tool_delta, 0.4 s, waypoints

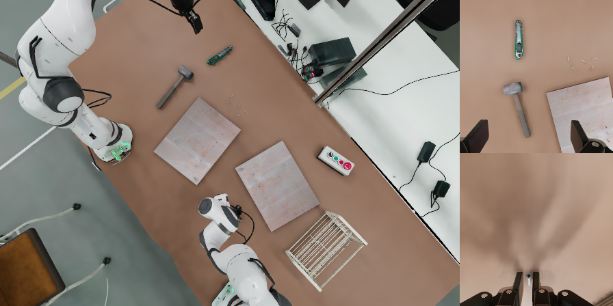R 46 1342 -205, 42 87 -28, 56 0 83, 15. L -144 850 569, 5 100 -2, 60 -5 -80, 88. Camera 1357, 0 99 11, 100 0 0

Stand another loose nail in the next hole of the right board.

R498501496500500500486 L500500500500500500501
